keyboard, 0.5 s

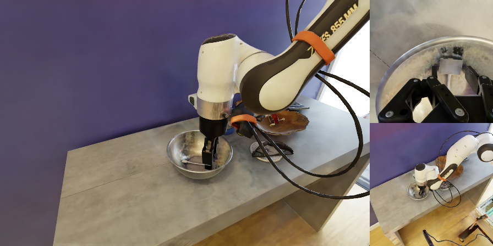R 70 391 405, 0 100 0, -30 0 -95, 50. Camera 425, -1 53 85, 100 2 0

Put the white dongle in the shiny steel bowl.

> a2 r79 w1 z26
